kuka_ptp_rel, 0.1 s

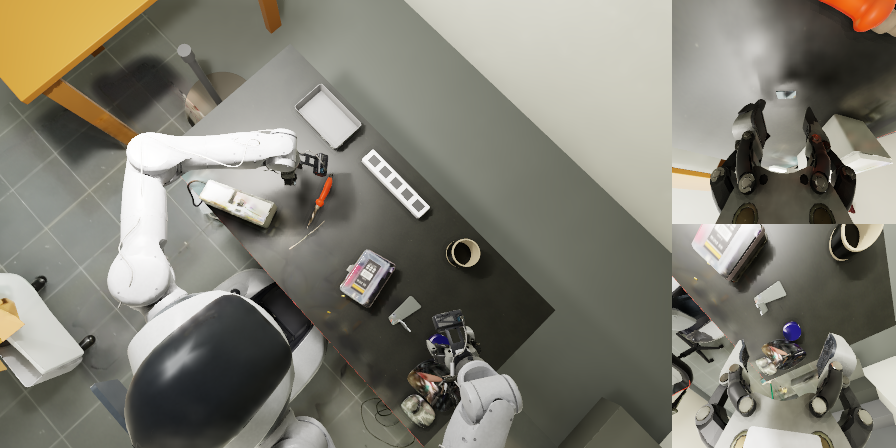R joints 21 -11 -6 -102 6 -36 78, 407 -348 253, 18 29 -94, 87 -50 1, 99. L joints 9 -37 3 -86 13 -13 -69, 428 312 55, 0 0 -100, -73 -68 0, 48. Camera 306 -26 1275, 9 10 -99, 73 -69 0

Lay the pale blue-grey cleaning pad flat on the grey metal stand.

R: GRIP(100.4)
L: PTP_REL {A1 -0.04, A2 -0.08, A3 -0.01, A4 0.05, A5 -0.06, A6 0.06, A7 -0.02}
